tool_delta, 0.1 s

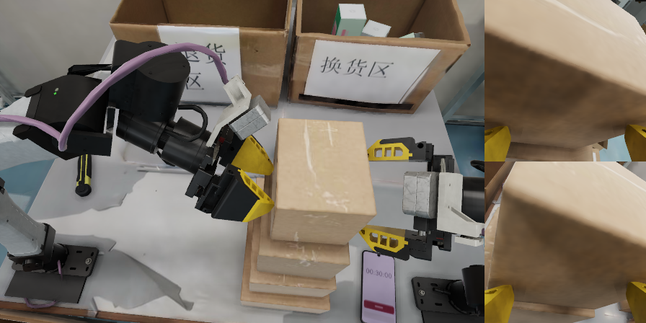R 148 344 155, -88 38 29, 7 -49 87, 81. L 18 342 168, 87 39 -30, -7 -51 -86, 81. Camera 739, -3 86 51, 100 3 0

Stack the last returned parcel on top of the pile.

R494495510503497498500 L487483512503495495501
